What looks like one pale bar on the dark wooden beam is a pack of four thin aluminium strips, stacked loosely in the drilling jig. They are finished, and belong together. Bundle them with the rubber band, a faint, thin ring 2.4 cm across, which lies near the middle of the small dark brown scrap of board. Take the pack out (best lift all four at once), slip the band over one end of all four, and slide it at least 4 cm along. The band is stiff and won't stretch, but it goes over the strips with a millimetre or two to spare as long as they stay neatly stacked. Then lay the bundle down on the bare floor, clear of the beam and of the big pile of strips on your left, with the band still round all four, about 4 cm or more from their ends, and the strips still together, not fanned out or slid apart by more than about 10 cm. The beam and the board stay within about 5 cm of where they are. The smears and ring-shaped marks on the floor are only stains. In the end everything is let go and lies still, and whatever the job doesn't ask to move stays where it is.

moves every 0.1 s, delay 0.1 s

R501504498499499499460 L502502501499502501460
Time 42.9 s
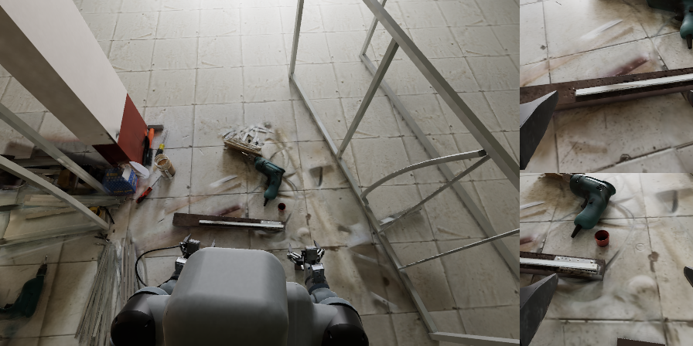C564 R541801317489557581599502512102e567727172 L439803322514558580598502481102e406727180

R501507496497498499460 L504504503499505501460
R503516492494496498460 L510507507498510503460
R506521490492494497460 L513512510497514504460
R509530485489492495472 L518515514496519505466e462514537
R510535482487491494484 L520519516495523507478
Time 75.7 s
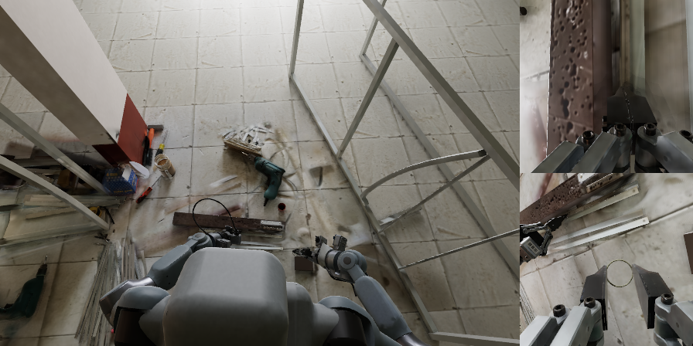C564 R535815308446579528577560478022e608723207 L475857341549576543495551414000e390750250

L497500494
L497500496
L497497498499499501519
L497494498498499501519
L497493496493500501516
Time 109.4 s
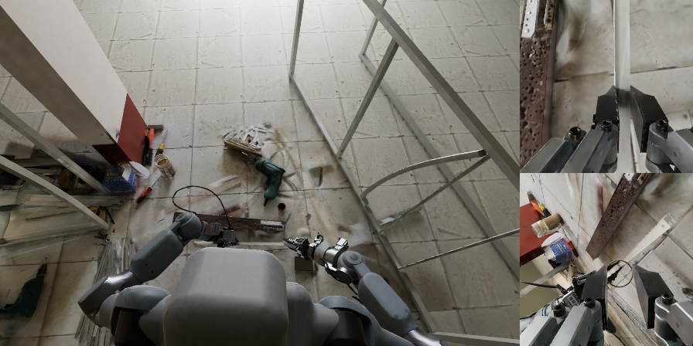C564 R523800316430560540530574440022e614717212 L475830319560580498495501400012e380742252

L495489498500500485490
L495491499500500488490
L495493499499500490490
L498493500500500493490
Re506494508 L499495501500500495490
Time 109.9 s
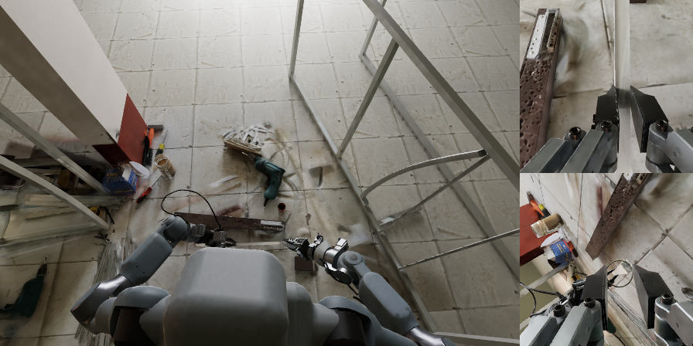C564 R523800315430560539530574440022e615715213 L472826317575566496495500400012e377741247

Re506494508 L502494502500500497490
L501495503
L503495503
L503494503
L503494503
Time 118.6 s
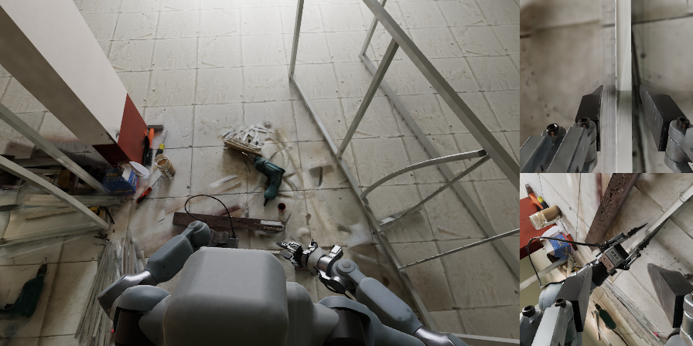C564 R517797308431560539530574440049e619709215 L472857318546589499495501400033e389749254

L489482500
L485474500
L483468501
L482465501
L484467501
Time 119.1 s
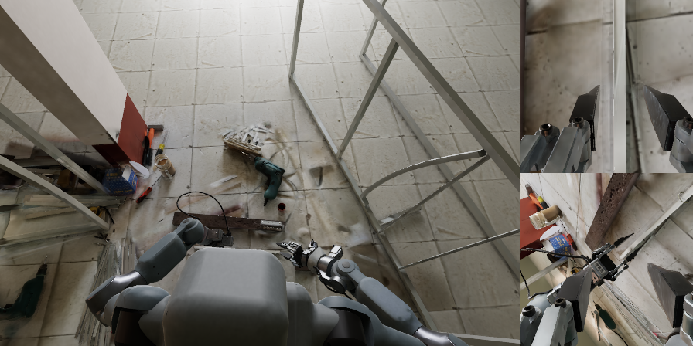C564 R517797308431560539530574440049e619709215 L466846318546589499495501400036e383745252

L486470501
L490479500
L493486500
L496494498
L498497498
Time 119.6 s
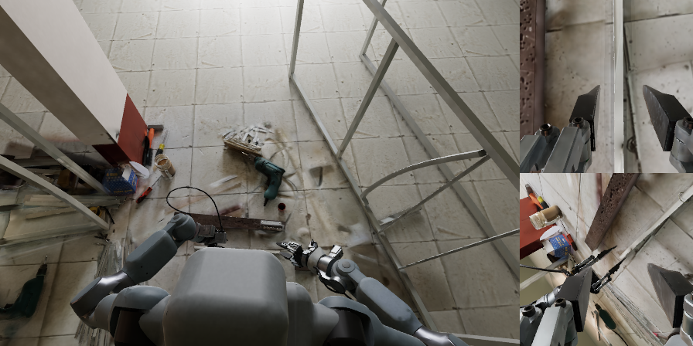C564 R517797308431560539530574440049e619709215 L461836319546589499495502400036e376739251

L498499498
hold
hold
hold
hold
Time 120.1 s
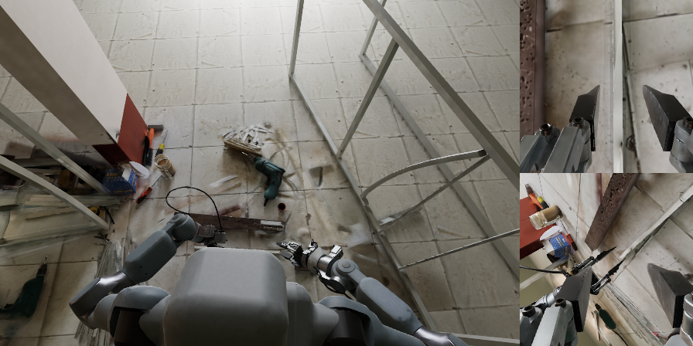C564 R517797308431560539530574440049e619709215 L460835318546589499495501400036e376739251

hold
hold
hold
hold
hold
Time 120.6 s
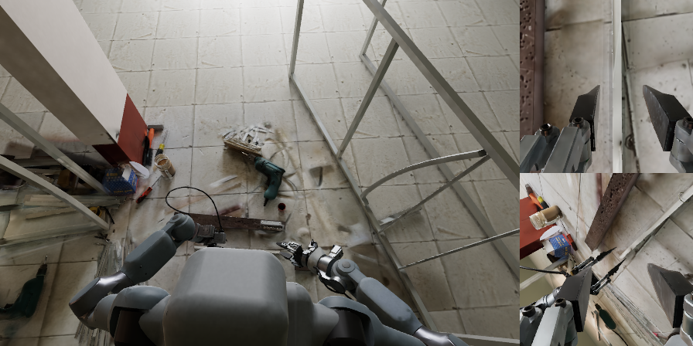C564 R517797308431560539530574440049e619709215 L460835318546589499495501400036e376739251

hold
hold
hold
hold
hold
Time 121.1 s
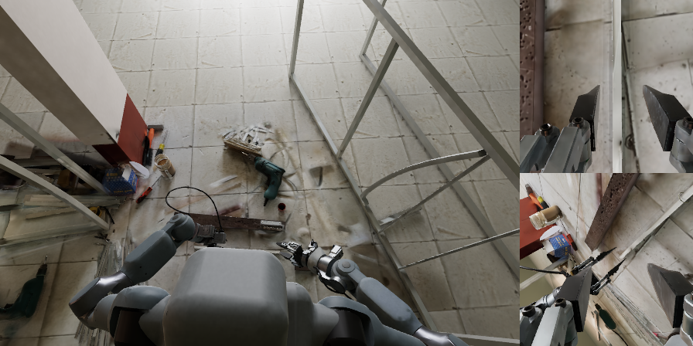C564 R517797308431560539530574440049e619709215 L460835318546589499495501400036e376739251

hold
hold
hold
hold
hold
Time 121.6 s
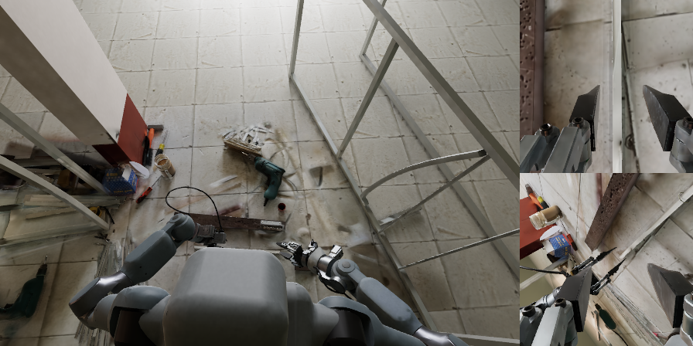C564 R517797308431560539530574440049e619709215 L460835318546589499495501400036e376739251

done
